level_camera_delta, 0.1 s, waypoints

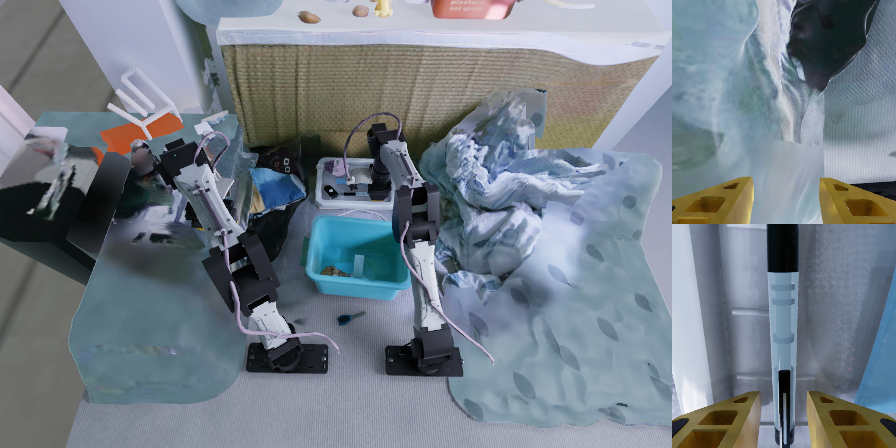R 124 969 686, -6 100 3, -1 -3 100, 22. L -276 775 448, 0 100 1, 99 0 -12, 32. Camera 994, 0 86 51, 100 0 0

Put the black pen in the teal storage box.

R500500499500501499494 L500500500500500500501
